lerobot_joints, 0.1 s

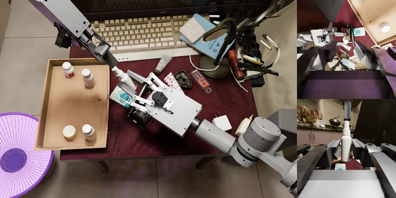R joints 118 -93 -118 -58 -36 -11 39, 503 81 160, 62 78 -8, 77 -60 21, 27. L joints -13 61 53 -65 5 -51 37, 525 133 239, -17 -48 -86, 63 61 -47, 44. Camera 193 61 756, 40 -5 -92, -5 -100 4
{"right_j1.pos": 117.7, "right_j2.pos": -93.4, "right_j3.pos": -117.6, "right_j4.pos": -57.7, "right_j5.pos": -36.2, "right_j6.pos": -11.5, "right_j7.pos": 39.0, "right_grip.pos": 36, "left_j1.pos": -12.8, "left_j2.pos": 61.3, "left_j3.pos": 53.4, "left_j4.pos": -64.6, "left_j5.pos": 5.1, "left_j6.pos": -51.0, "left_j7.pos": 36.8, "left_grip.pos": 59}

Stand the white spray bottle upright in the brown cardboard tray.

{"right_j1.pos": 117.4, "right_j2.pos": -93.5, "right_j3.pos": -117.0, "right_j4.pos": -57.4, "right_j5.pos": -36.3, "right_j6.pos": -11.9, "right_j7.pos": 38.5, "right_grip.pos": 28, "left_j1.pos": -12.8, "left_j2.pos": 61.3, "left_j3.pos": 53.4, "left_j4.pos": -64.7, "left_j5.pos": 5.1, "left_j6.pos": -51.0, "left_j7.pos": 36.8, "left_grip.pos": 59}
